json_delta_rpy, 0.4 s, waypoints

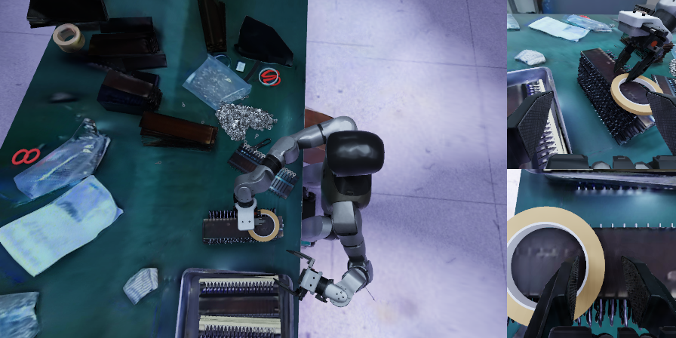R 277 168 154, -11 56 -82, 99 14 -3, 36. L 164 283 245, 90 -36 -26, -35 -93 7, 82. Camera 243 301 1208, 3 -30 -95, -100 -10 -1

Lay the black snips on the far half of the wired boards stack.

{"right": {"position": {"x": -2.6, "y": -79.7, "z": 24.7}, "rotation": {"roll": -0.2, "pitch": -2.0, "yaw": -3.5}, "grip": 0.45}, "left": {"position": {"x": 0.0, "y": 0.1, "z": 0.0}}}
